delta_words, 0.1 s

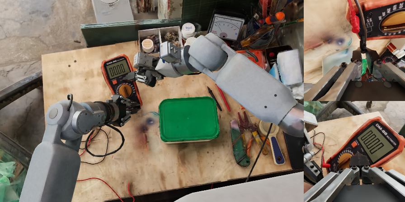R -84 977 409, -77 64 2, 2 0 100, 0. L -41 1006 330, 54 76 36, -1 -42 91, 10. Camera 1075, 0 94 33, 100 0 0

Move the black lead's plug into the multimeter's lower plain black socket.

R right 3 down 4 tipright 1 L right 2 up 1 away 1 tipaway 0 close 10
